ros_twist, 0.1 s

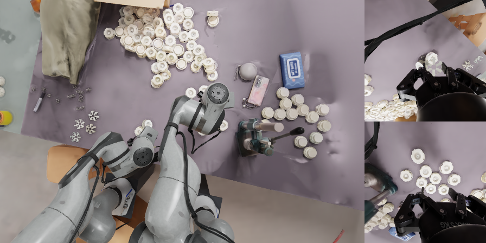R 573 -158 144, 0 0 -100, 52 85 0, 77. L 345 158 106, 7 32 -94, -43 87 26, 55. Camera 469 -99 1025, 0 6 -100, 19 -98 -6

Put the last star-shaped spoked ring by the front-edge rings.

right_twist: {linear: {x: -0.080, y: 0.128, z: 0.004}, angular: {x: 0.00, y: -0.07, z: 0.71}}
right_gripper: {position: 0.078}
left_twist: {linear: {x: 0.015, y: 0.191, z: 0.014}, angular: {x: -0.34, y: -0.03, z: 0.49}}
left_gripper: {position: 0.014}
